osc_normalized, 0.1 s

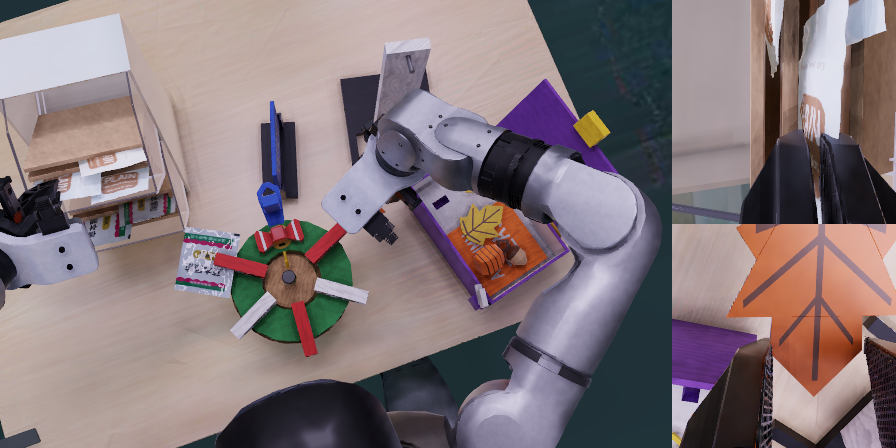R 278 -143 116, 0 18 -98, 89 45 8, 27. L 361 168 217, 63 -47 -62, -67 8 -74, 2. Camera 93 -26 968, 19 -7 -98, -34 -94 0

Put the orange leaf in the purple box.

[-0.027, -0.086, 0.003, -0.004, -0.001, -0.024, 0.74, 0.000, 0.000, 0.000, 0.000, 0.000, 0.000, 1.00]
